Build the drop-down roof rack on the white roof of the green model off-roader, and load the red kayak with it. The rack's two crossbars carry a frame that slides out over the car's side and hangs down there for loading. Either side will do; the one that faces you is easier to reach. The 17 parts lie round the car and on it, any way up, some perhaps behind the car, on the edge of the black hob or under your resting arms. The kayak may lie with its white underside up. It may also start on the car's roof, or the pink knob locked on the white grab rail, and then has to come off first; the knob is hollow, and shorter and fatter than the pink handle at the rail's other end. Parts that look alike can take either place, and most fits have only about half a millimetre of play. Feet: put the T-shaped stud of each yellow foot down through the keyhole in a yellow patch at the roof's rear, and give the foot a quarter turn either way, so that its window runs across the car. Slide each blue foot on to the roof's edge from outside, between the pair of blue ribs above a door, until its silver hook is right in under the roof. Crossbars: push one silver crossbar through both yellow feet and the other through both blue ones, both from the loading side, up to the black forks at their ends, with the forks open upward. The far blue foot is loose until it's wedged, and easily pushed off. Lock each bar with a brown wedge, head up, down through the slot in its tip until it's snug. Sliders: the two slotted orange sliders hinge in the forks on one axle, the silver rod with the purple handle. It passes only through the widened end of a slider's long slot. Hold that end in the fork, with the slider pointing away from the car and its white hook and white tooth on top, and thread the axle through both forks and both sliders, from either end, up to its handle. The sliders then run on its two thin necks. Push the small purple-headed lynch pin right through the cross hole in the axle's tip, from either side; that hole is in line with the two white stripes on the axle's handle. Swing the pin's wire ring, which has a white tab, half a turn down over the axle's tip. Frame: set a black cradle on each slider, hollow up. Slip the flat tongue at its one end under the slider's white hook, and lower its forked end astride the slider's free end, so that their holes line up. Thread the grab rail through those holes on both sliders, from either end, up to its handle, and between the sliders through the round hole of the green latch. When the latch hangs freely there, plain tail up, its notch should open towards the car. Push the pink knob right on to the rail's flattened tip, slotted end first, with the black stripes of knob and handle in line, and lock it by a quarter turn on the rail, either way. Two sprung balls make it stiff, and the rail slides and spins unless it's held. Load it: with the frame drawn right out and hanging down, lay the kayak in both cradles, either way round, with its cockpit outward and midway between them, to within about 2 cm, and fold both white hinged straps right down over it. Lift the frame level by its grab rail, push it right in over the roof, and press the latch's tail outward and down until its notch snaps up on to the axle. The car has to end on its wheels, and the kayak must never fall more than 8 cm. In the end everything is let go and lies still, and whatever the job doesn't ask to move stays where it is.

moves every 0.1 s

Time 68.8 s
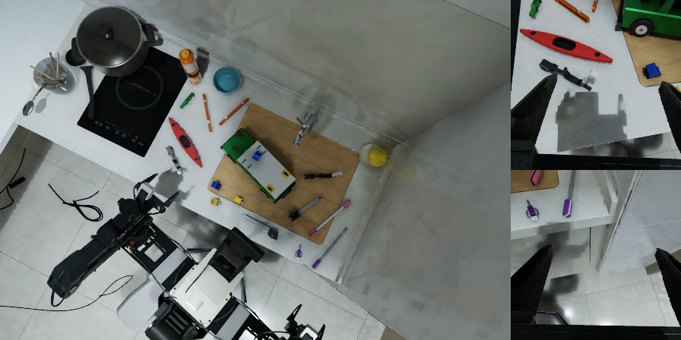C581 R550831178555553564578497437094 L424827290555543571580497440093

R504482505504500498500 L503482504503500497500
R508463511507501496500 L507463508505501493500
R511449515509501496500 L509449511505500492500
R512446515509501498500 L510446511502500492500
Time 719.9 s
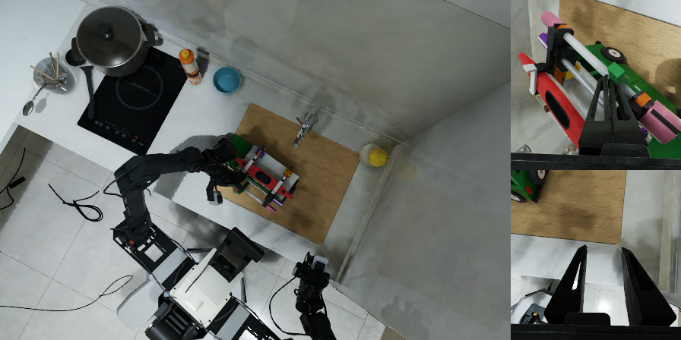C581 R550817228524570567593501464030 L491823283561571464429569515000

L492501490510501492500
L494500493506501495500
L496500495505500496500
L497502496506500495500
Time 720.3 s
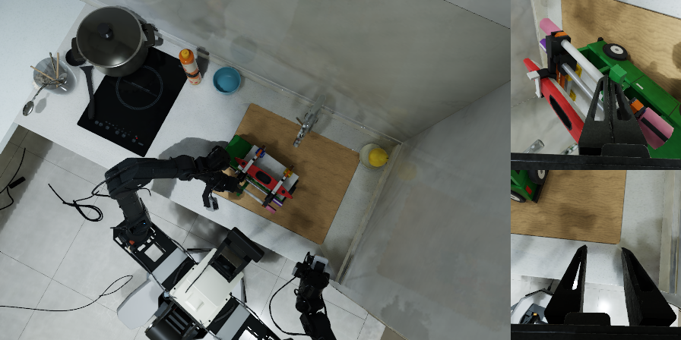C581 R550817228524570567593501464030 L490823282566570471434572521000

L496504494506501495500
L495506495506501495500
L495508495506501496500
L495508495505501498500
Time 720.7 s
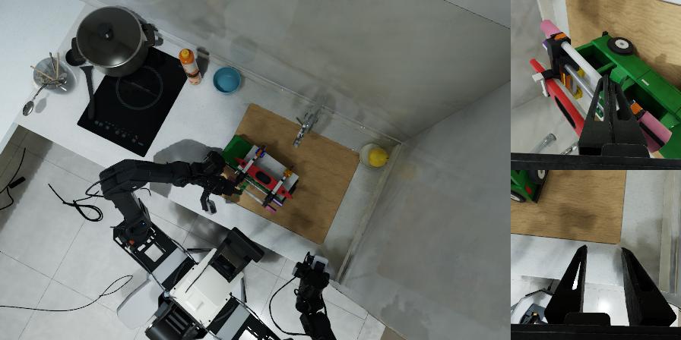C581 R550817228524570567593501464030 L489824281572566477440575528000

L497505496
L498502498
L498503499
L498503499
L498502498
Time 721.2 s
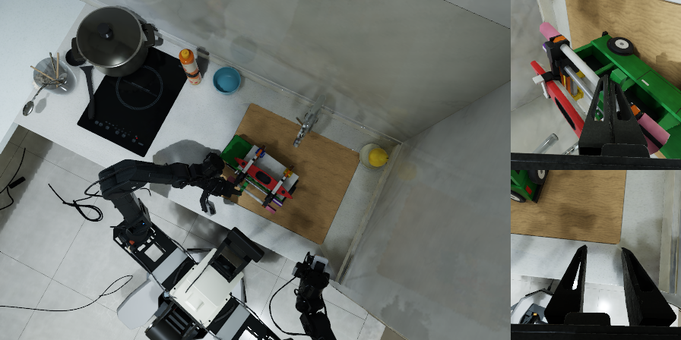C581 R550817228524570567593501464030 L489825280572565478441575530000

L498502498
L498502499
L499502500
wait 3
L497497500497500502500
L495494501495499503500
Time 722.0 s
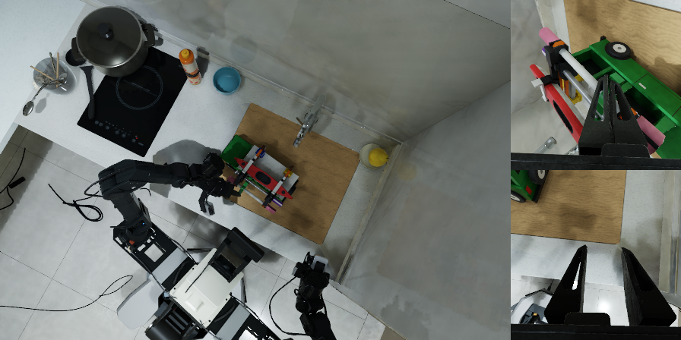C581 R550817228524570567593501464030 L488825279570567475440574529000

L494490505498498501500
L494488507
L494487507
L495484507
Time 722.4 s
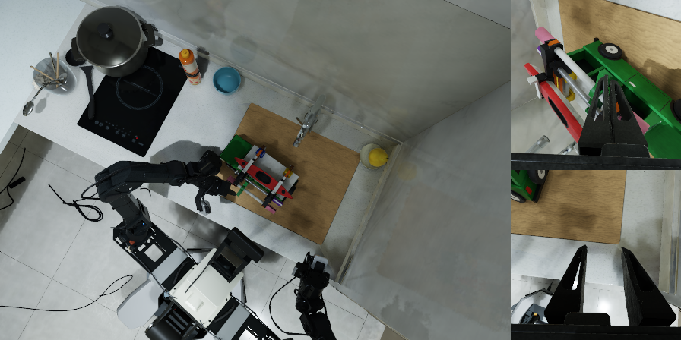C581 R550817228524570567593501464030 L484824280568569475437573527000

L499486506501499497500
L502489505501500497500
L503492504501500497500
L504494504501499497500
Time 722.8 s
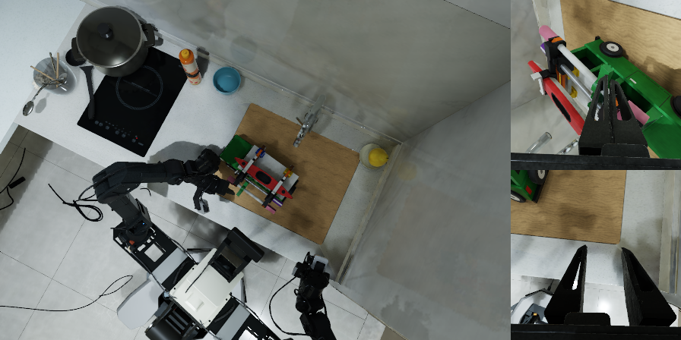C581 R550817228524570567593501464030 L483822281568569474437573528000

L504494504501499497500
L503494504
L503495503
L502496502
L501498501
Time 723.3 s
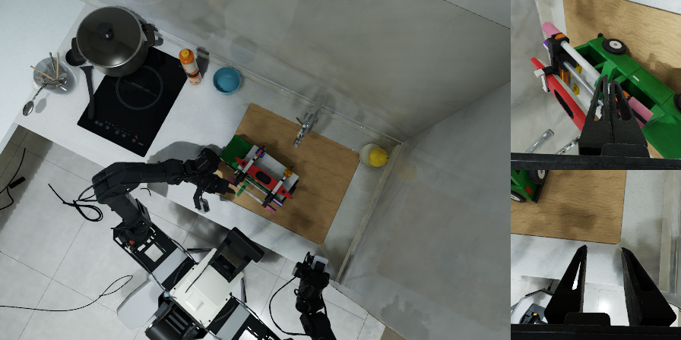C581 R550817228524570567593501464030 L484821281569568475438574528000

hold
hold
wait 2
L491497511499495505500
L481494523498490510500
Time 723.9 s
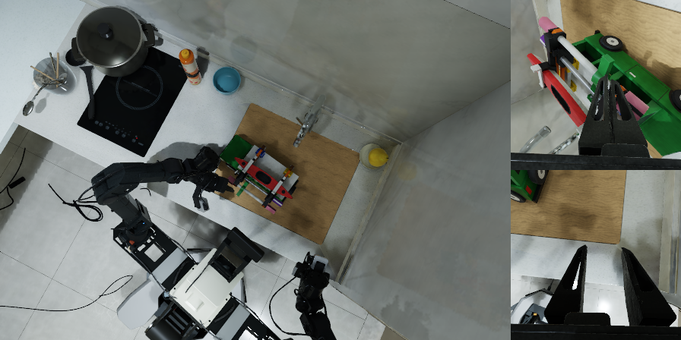C581 R550817228524570567593501464030 L481821284568570477434571525000

L485493520499492507500
L483497519498492506500
L476502522497489509500
L479502521498490509500
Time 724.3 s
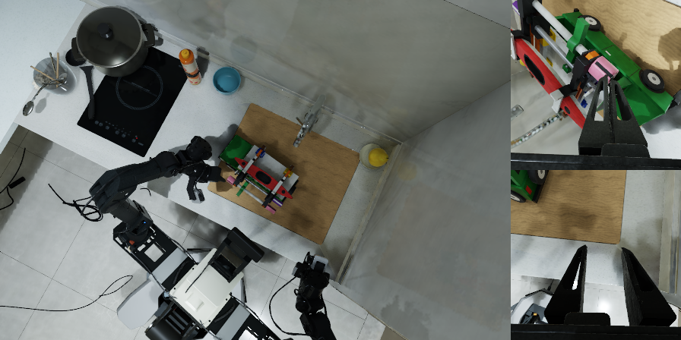C581 R550817228524570567593501464030 L475820291563576483426565515000

L478501519498489508500
L473502521497487509500
L478502516498490507500
L477501516497489507500
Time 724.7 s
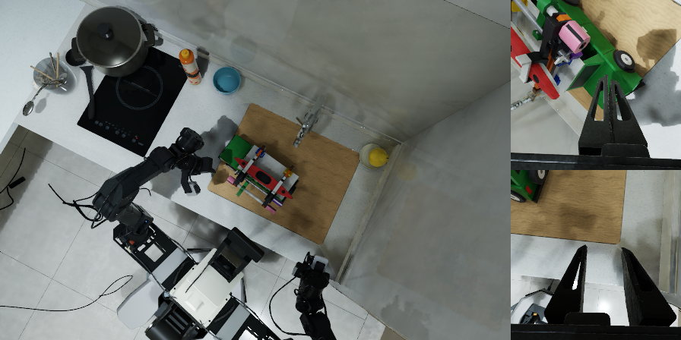C581 R550817228524570567593501464030 L465820300557582489418557500000

L471502517495486508500
L478502514497489506500
L477501512497488506500
L471500513496485507500
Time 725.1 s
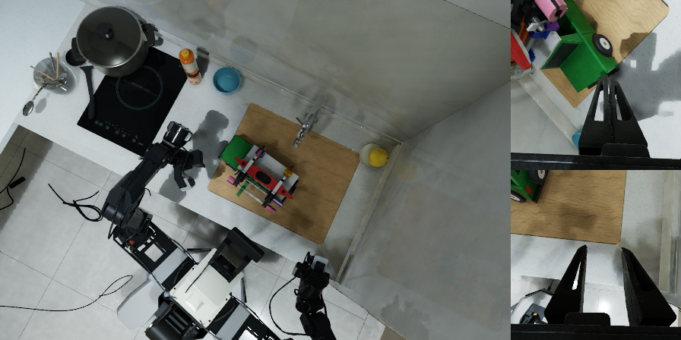C581 R550817228524570567593501464030 L455820305551586494415550483000

L466500515496481508500
L467499514495480507500
L468498511495480506500
L468498510495480505500
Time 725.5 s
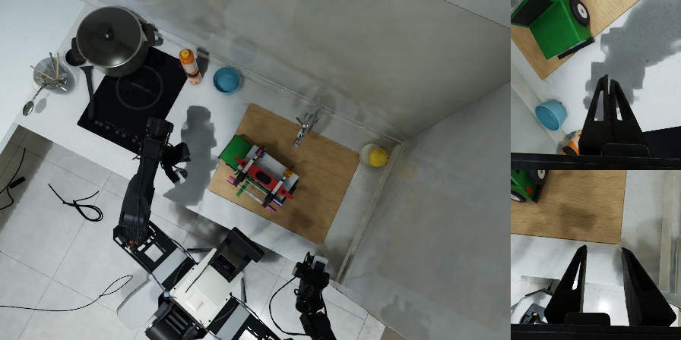C581 R550817228524570567593501464030 L443819310545589502419542459000

L470497508495480504500
L471497508496479503500
L472497507497479502500
L473496505497478502500
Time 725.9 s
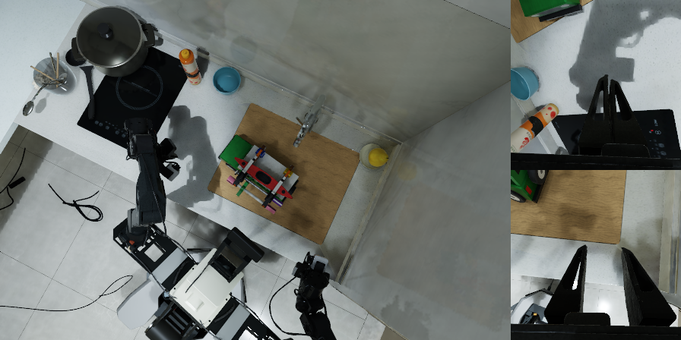C581 R550817228524570567593501464030 L433818312541591509430538440000

L475496504497478501500
L477495503498479500500
L478496502499479499500
L479496502499479499500
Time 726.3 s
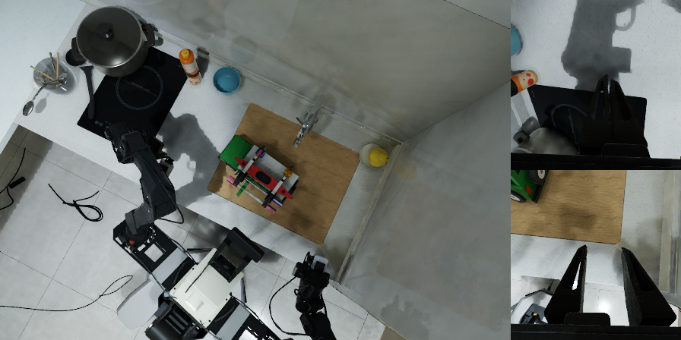C581 R550817228524570567593501464030 L423815314536591520452537420000

L480496502500479499500
L481496501501479498500
L482497501501479497500
L483497501501478497500
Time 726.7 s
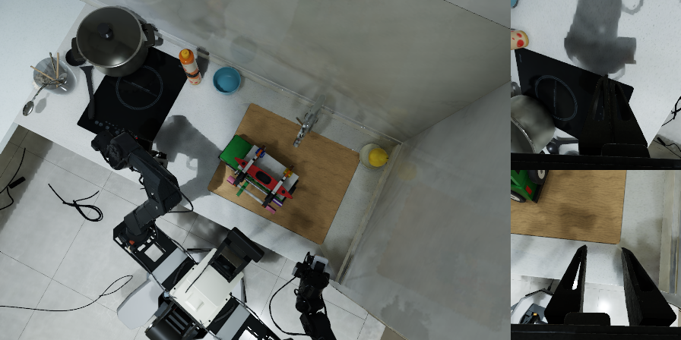C581 R550817228524570567593501464030 L417813314531590531473539412000

L484498501503479497500
L485498500504480497500
L486499500505481497500
L487500500505483498500
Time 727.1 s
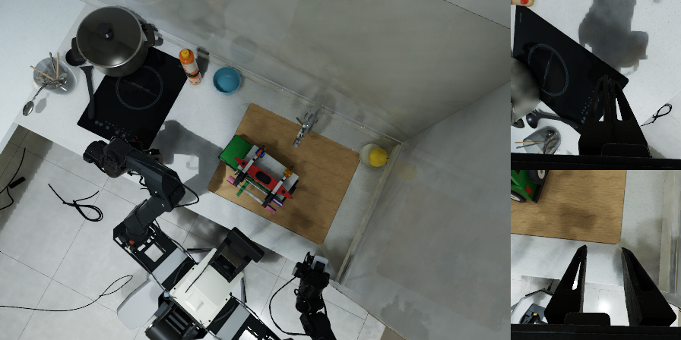C581 R550817228524570567593501464030 L410812315524586545503546411000

L491501499503488499500
L494502500502492499500
L495504500503493499500
L495506500503492499500
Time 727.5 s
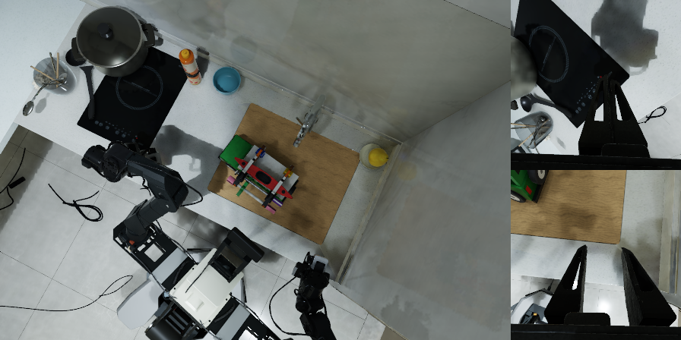C581 R550817228524570567593501464030 L407813315520584551513549414000

L496506499503492499500
L497505499503495500500
L498503499501497500500
hold
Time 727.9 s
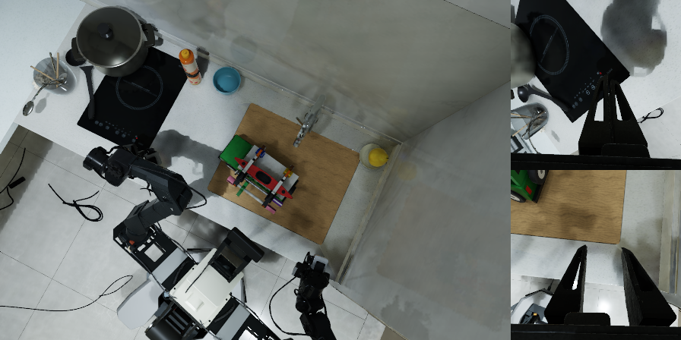C581 R550817228524570567593501464030 L406815315516582555521551417000

hold
hold
R500500500500500500540 L501500500500499500540
R500500500500500500540 L500500500500500500540
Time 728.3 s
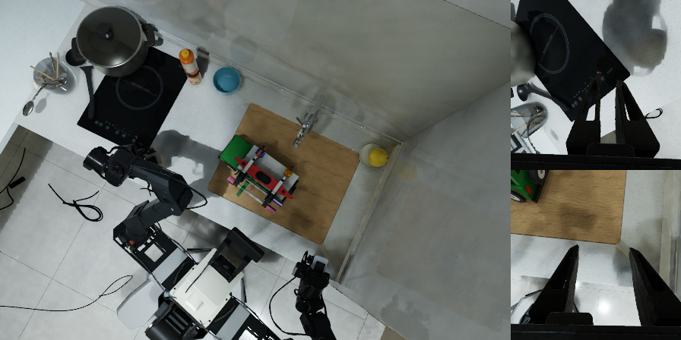C581 R550817228524570567593501464054 L405814315515582555522552417022

R500500500500500500540 L501500499500501500540
R500500500500500500530 L500501499500500499540
R500500500500500500517 L500500500500499500540
R500500500500500500506 L500500500500499500531
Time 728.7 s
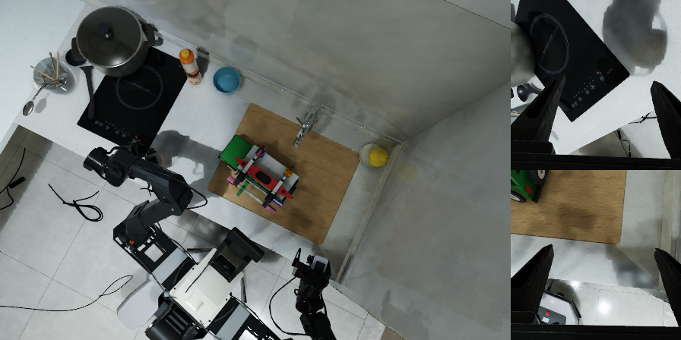C581 R550817228524570567593501464092 L406815315515582555522551417082

L500500500500500500515
L500500500500501500505
hold
hold
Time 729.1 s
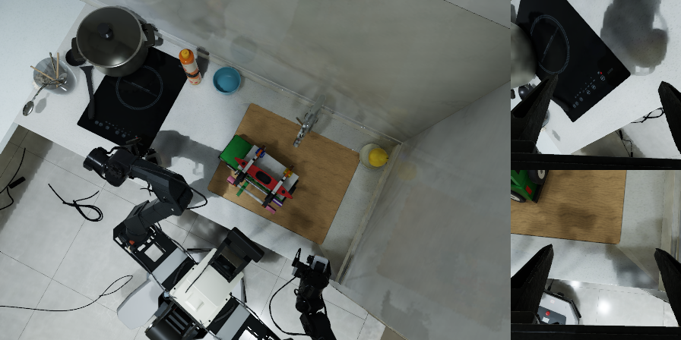C581 R550817228524570567593501464092 L406815315515582555521552417092

hold
hold
hold
hold
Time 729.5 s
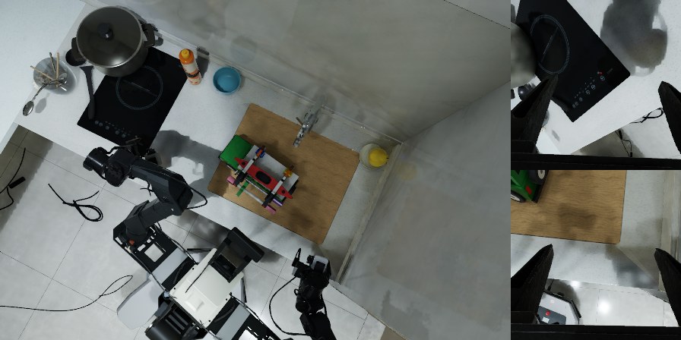C581 R550817228524570567593501464092 L406815315516582555521552417092

hold
hold
hold
hold
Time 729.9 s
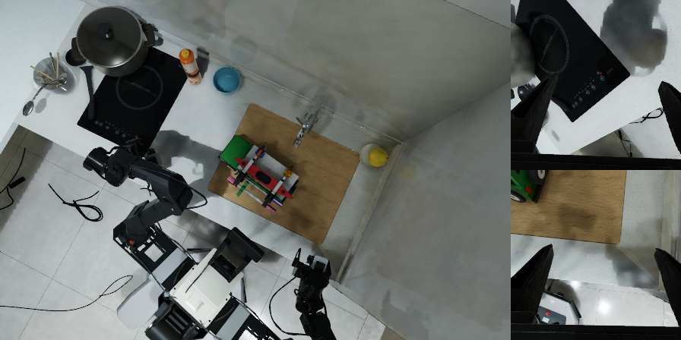C581 R550817228524570567593501464092 L406815315516582555521552417092

hold
hold
hold
hold
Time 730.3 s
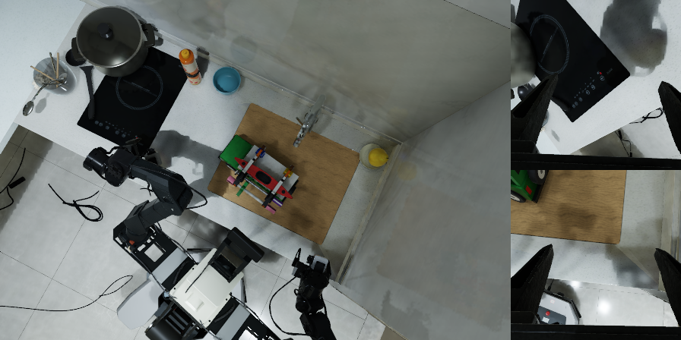C581 R550817228524570567593501464092 L406815315516582555521552417092

done
